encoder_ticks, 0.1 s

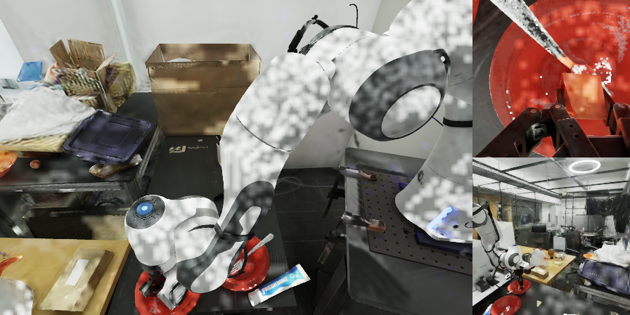R joints 32 68 -5 -82 -5 153 50, 612 317 39, 7 -5 -100, 31 95 -3, 38. Camera 342 545 725, 24 -74 -63, -95 -31 0
2410,2825,1994,1113,1996,3791,2621,38

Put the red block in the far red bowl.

2414,2843,1984,1135,1995,3811,2633,0
